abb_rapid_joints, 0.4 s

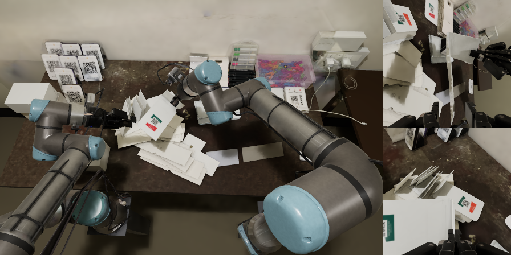R joints 117 -86 109 -139 -77 152, 441 88 255, 28 41 -87, 85 -53 3, 3. L joints 85 -116 143 -142 -143 156, 313 251 272, 18 -82 -54, 1 -55 84, 41. Camera -107 -8 1055, 46 3 -89, 4 -100 -1
T_ROB_R: MoveAbsJ [117.5,-85.8,108.7,-139.4,-76.6,152.4], vmax, fine, tool0;
T_ROB_R: g_MoveTo 2.5;
T_ROB_L: MoveAbsJ [85.0,-116.4,142.8,-141.8,-143.2,156.0], vmax, fine, tool0;
T_ROB_L: g_MoveTo 40.8;

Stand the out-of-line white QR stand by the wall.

T_ROB_R: MoveAbsJ [119.4,-85.1,106.6,-138.5,-77.4,154.0], vmax, fine, tool0;
T_ROB_R: g_MoveTo 0.4;
T_ROB_L: g_MoveTo 40.7;
